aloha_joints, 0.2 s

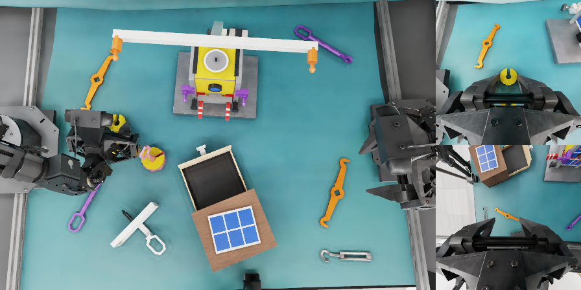R joints 26 -45 45 -4 64 29, -86 -265 214, -13 41 -90, 99 1 -14, 63. L joints -25 11 56 56 58 -154, 57 236 14, 74 -8 -67, -11 -99 0, 43. Camera -150 0 778, 20 -1 -98, -2 -100 0
[-0.428, 0.188, 0.976, 0.981, 1.017, -2.681, 0.68, 0.451, -0.777, 0.784, -0.068, 1.120, 0.509, 1.00]

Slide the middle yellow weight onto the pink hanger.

[-0.429, 0.179, 0.975, 0.973, 1.024, -2.675, 0.49, 0.451, -0.777, 0.784, -0.068, 1.120, 0.509, 1.00]
